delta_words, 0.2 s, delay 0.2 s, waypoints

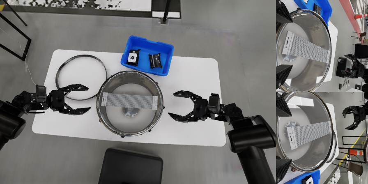R 149 616 125, -84 47 28, 32 0 95, 88. L -223 614 150, 87 47 18, 21 0 -98, 89. Camera 861, 0 96 28, 100 0 0

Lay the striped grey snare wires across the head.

done
